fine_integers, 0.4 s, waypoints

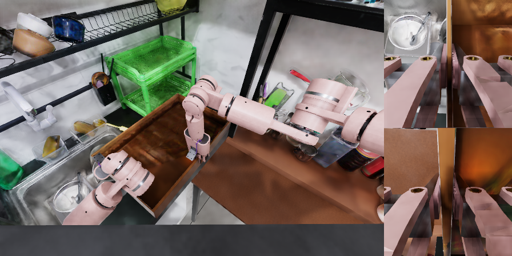R 420 -44 114, 13 -11 -99, 60 80 -1, 10. L 375 328 114, 36 49 -79, 80 -60 -1, 5. Base. Camera 61 4 711, 66 -2 -75, -1 -100 2
42047,-4378,11423,9438,28274,-914,1027,37500,32762,11429,-24389,-12125,-8247,462,0,0,0

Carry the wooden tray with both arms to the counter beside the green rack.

53636,-12988,11113,9431,28302,-909,0,48996,24086,10976,-24419,-12170,-8214,0,0,0,10
